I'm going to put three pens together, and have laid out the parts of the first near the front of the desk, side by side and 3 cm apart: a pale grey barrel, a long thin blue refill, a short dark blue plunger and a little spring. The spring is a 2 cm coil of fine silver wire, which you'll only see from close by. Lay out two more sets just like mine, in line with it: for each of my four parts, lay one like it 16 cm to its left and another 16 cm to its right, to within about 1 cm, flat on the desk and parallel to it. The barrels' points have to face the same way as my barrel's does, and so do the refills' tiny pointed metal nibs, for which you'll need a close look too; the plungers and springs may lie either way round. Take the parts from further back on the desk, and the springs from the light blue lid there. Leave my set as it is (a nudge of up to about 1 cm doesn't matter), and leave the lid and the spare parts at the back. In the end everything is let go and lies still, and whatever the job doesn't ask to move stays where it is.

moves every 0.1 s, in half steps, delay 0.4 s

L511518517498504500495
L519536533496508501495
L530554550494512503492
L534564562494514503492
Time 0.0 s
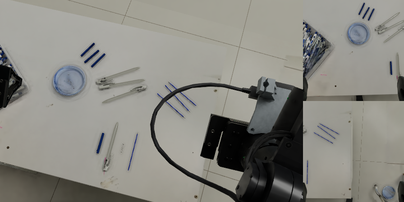C571 R538628275508588548597503477098 L427630304513589544597499475098

L534560566496514503492
L532556566500514502492
L532554564500514502492
L534558562501516504492
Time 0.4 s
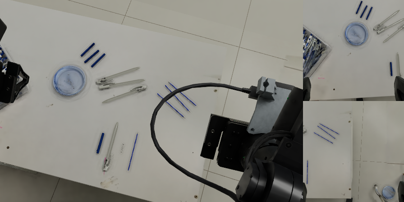C571 R538628275508588548597503477098 L430635308514591540596498471090

L534560562501516504492
L534562562499516504492
L534562562498516502492
L534562562498516502492
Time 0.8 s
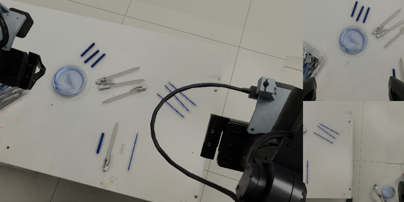C571 R538628275508588548597503477098 L435645317515592536594498465078

L536558561500516502492
L536554561500516502492
L538550563502516502492
L536548565502516502492
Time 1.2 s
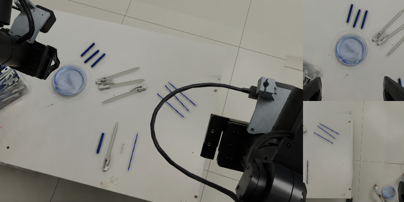C571 R538628275508588548597503477098 L440656326516594532591499458066

L536550561502516502492
L535554559502518502492
L535556555500518502492
L534556553500518502492
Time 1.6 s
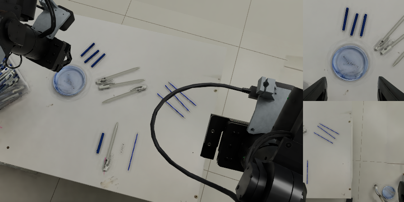C571 R538628275508588548597503477098 L446669335516595527587499451053

L532550548500518502492
L528548540498518502492
L523542533498518502492
L520538527498516502492
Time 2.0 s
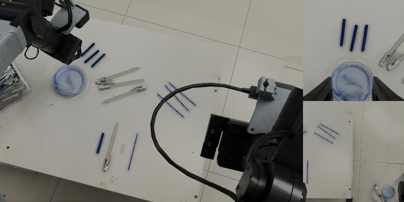C571 R538628275508588548597503477098 L450679343516596524584500445041

L515526516498512500492
L514524512498514500492
L514522510498514500492
L513522508498512500494
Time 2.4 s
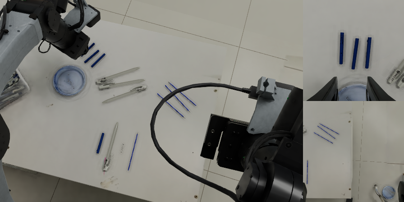C571 R538628275508588548597503477098 L453687349516596521579500439029

L511524504496512501500
L510522502496512501500
L510522502496514501500
L508522501496512501500
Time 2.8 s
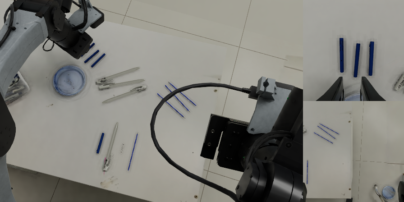C571 R538628275508588548597503477098 L453689350516597520577501436020

L510524498496512501500
L508520499496510501500
L508516499496506501500
L508512499
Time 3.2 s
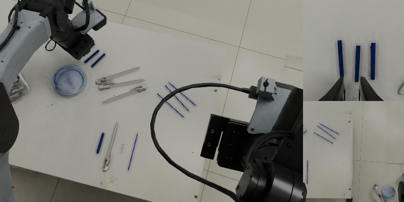C571 R538628275508588548597503477098 L454692350515597519574501433018

L508508499
L508506501
L508506501
L506506497
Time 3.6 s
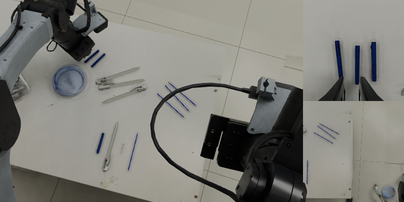C571 R538628275508588548597503477098 L454695350515597517572501431018

L503506493
L501504494
L501502496
hold
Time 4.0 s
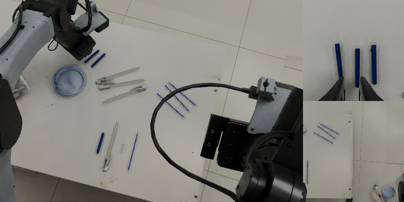C571 R538628275508588548597503477098 L454695351515597518572502430018

hold
hold
hold
hold
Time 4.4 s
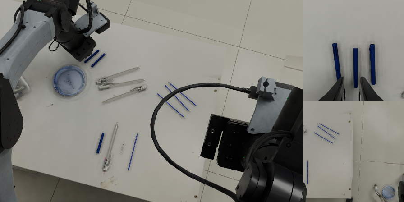C571 R538628275508588548597503477098 L454695350515598516571501430018

L504512499
L506524499
L506530499
L506538497
L504538497
L502536498
L500528498
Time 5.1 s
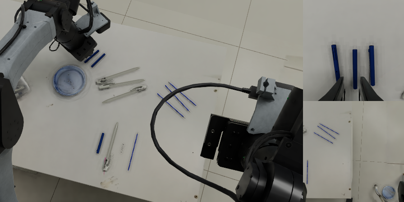C571 R538628275508588548597503477098 L455696351515597517571501429018

L500526498
L500528498
L499526496
L499524494
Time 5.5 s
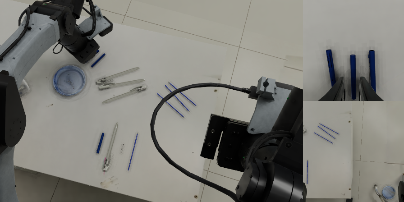C571 R538628275508588548597503477098 L456700351515597516570501429018

L499522494
L499518496
L499516494
L499516492
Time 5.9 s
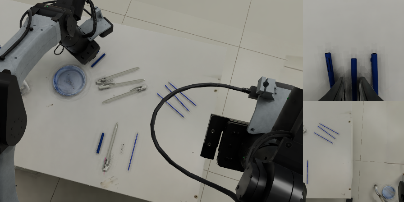C571 R538628275508588548597503477098 L456702351515597516570501429018

L499516492
L499514492
L499512494
L499508496
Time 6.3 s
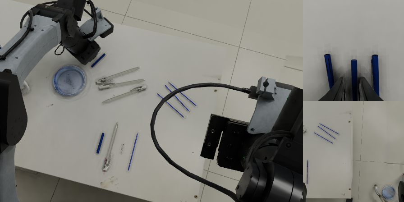C571 R538628275508588548597503477098 L456702351516597517570501429018

L499508496
L499508496
L499508496
L499508496
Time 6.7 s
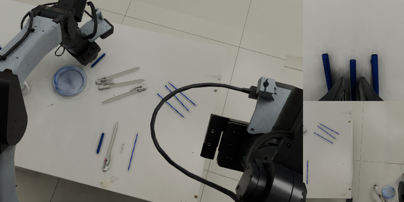C571 R538628275508588548597503477098 L456703351515597516571501429018

L499508496
L499508496
L499508496
L499508496
L499508496
L499508496498502500495
L497508496498502500495
L499508494498502500493
L497508494498502500494
L497508492496502501495
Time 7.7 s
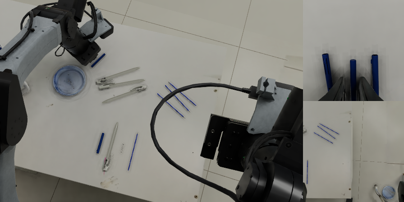C571 R538628275508588548597503477098 L456703351516597517571501430016

L497508490496500501495
L497508490496500501495
L497508490
L497508490
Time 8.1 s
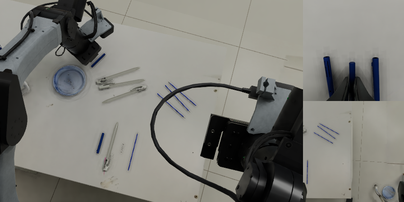C571 R538628275508588548597503477098 L457703352516597518571501429007

L497508490
R482516513496484501495 L497486490494500503506
R464530528492470501495 L497462490
R447546540490456502492 L494438489
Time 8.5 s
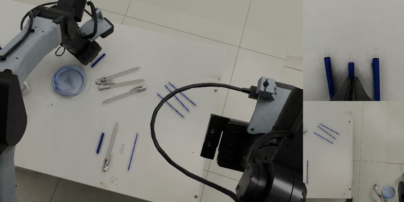C571 R538628275508588548597503477098 L457703352516597518571501430004

R443554549488450502492 L495414493498496500500
R441554551490448502492 L488404486504492499500
R439550554492448499492 L481396479510488498500
R437550552494446499492 L472398464512484498500
R437550550494446499492 L467400456514480498500
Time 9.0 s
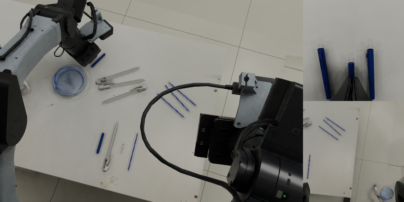C571 R532634278501590543600503493088 L456701348515598512571498430005

R437552550492446499492 L463412457514480498500
R437552550492446499492 L457426458514478500500
R437554548492446499492 L454436461516478500500
R436550546494446499492 L452440465518476499500
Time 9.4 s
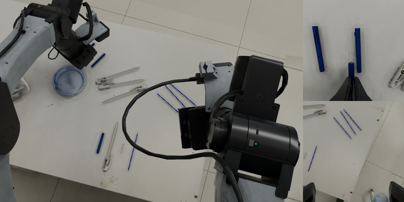C571 R524641285492593537599502516078 L454695342515598511573497432005

R436548546494446499492 L452440467520478501500
R437546548495446497492 L455442470520478501500
R437544550495446497492 L455448470520478501500
R438542548497446496492 L455454468518478501500
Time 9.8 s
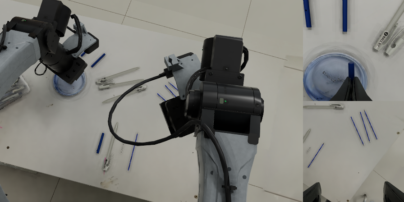C571 R515651293485595526590502544064 L448691328514599509579495439005

R440544546497446496492 L452458467518476501500
R440546544495446495492 L452462467518478501500
R440548544495446493492 L452464467518478501500
R442550543495446493492 L455470468518478501500
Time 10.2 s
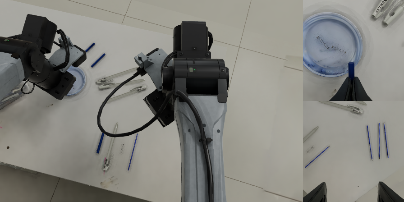C571 R505660300482597517575503566052 L442689318512599511584496445005

R445554537495446491492 L457476470519478503500
R449556536494446489492 L457480470519478503500
R453556534496446488492 L460484478519478503500
R454556531496446486492 L461486484519478503500
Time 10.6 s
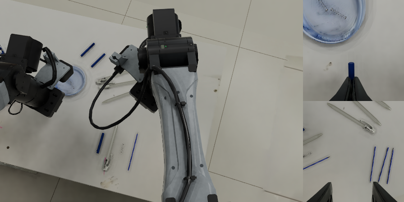C571 R496668308481598509556503583040 L436690307511599512588496453005

R461552524496446486492 L467490493519478503500
R467548521496444486494 L469494499517478504500
R474546512494444485500 L475496508517478504500
R481544505494446485500 L478498515519478503500
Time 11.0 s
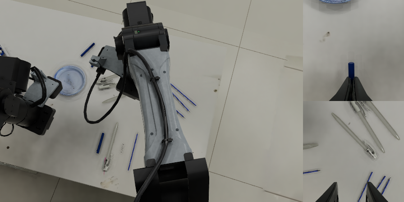C571 R488677315484599504533501595028 L431692298510599513592496461005

R489532496492460487500 L481488523519482503500
R493530491492460489500 L484486529519484503500
R495528493494460489500 L485484535519484505500
R497526492492464489500 L487486532519486505500
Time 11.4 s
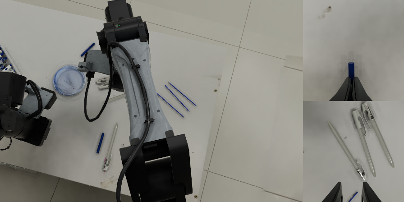C571 R482684321489599503507498600023 L429697293508599513595496468005

R497530490492464489500 L486488530517488504500
R498530488494464489500 L488488530515492504500
R502530486494462489500 L490490530515494504500
R502532486495466491500 L490492528513494504500
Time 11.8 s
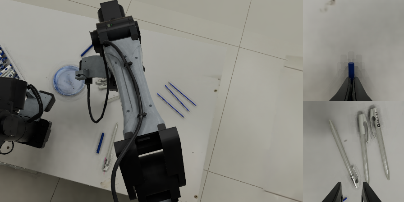C571 R481687322494600502490498599023 L428699293507599515596497473005

R502532486495470491500 L490494526513494504500
R502530486493476493500 L490490526513494504500
R500522486493484495500 L490486528513494504500
R500516486493490495500 L490482528513494504500
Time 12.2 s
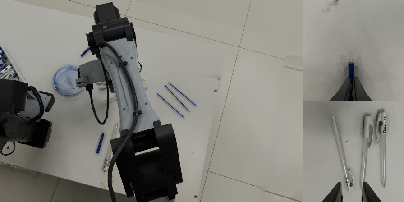C571 R481689322497600502474498597023 L428701293507598517597497474005

R501516482491492495500 L490480528513496504500
R501516482491494495500 L490480526513496504500
R501516480490496498500 L489480524511496504500
R501514482491498497500 L491480522510496502500
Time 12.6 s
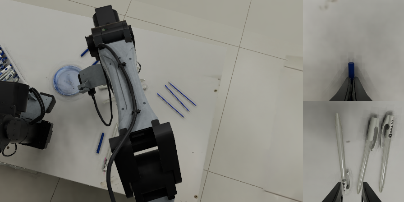C571 R481691323499600503466497594023 L428702293507598517597497474005

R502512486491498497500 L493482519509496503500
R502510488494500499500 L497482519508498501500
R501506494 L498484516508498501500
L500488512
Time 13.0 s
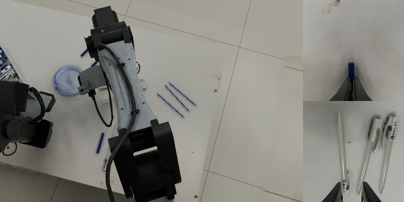C571 R481691322500600502465498594023 L428702294506598518597498475005

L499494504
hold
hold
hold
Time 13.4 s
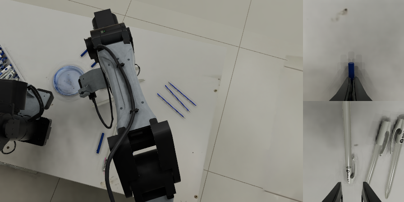C571 R481693321500600499464501593023 L427701296505597522597500476005

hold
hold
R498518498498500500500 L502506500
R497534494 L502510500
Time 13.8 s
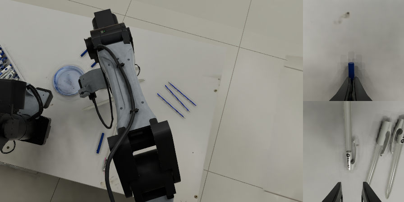C571 R481693320501600499464501593023 L427700296505597522597500476005

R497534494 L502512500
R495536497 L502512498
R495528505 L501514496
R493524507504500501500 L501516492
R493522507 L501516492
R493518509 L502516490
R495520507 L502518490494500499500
